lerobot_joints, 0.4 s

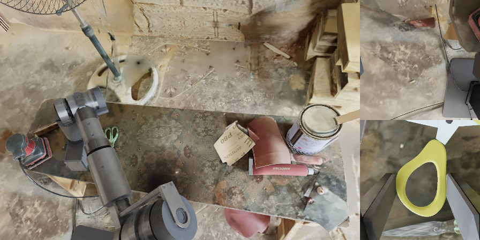R joints 153 -98 -134 -45 54 92 -65, 481 17 63, -7 33 -94, 97 23 1, 36. L joints -116 -87 104 -110 -12 135 -22, 454 432 155, -1 1 -100, 4 -100 -1, 80. Camera 315 -461 727, 43 24 -87, 18 -97 -18
{"right_j1.pos": 153.3, "right_j2.pos": -97.9, "right_j3.pos": -133.6, "right_j4.pos": -44.9, "right_j5.pos": 53.6, "right_j6.pos": 91.5, "right_j7.pos": -64.9, "right_grip.pos": 44, "left_j1.pos": -116.4, "left_j2.pos": -86.7, "left_j3.pos": 104.1, "left_j4.pos": -109.5, "left_j5.pos": -12.4, "left_j6.pos": 134.6, "left_j7.pos": -22.0, "left_grip.pos": 100}

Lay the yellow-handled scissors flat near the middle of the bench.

{"right_j1.pos": 150.8, "right_j2.pos": -94.4, "right_j3.pos": -131.8, "right_j4.pos": -48.9, "right_j5.pos": 53.4, "right_j6.pos": 91.6, "right_j7.pos": -61.4, "right_grip.pos": 0, "left_j1.pos": -116.4, "left_j2.pos": -86.7, "left_j3.pos": 104.1, "left_j4.pos": -109.5, "left_j5.pos": -12.4, "left_j6.pos": 134.6, "left_j7.pos": -22.0, "left_grip.pos": 100}
